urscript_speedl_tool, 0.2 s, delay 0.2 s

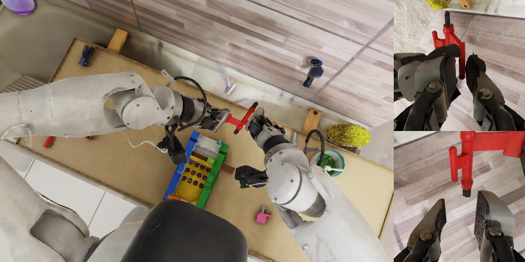R 147 811 202, -15 70 69, -86 -45 26, 30. L 58 830 211, 73 68 3, -47 47 74, 6. Camera 1060, 0 98 21, 100 0 0

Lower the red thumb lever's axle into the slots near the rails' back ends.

speedl(in_tool([-0.060, -0.121, -0.062, 0.22, -0.05, 0.38]), a=5) # right
rq_move(191) # right
speedl(in_tool([0.016, 0.003, -0.004, -0.04, 0.26, 0.35]), a=5) # left
rq_move(255) # left
